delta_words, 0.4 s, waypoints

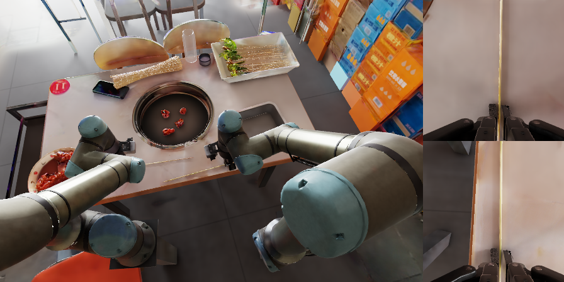R 45 928 409, 0 100 0, -28 0 96, 8. L -380 930 400, 0 100 0, 14 0 -99, 8. Camera 943, -2 88 48, 100 2 0

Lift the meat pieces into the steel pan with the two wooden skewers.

R away 1 tipaway 0 open 1 L up 4 cw 1 open 1
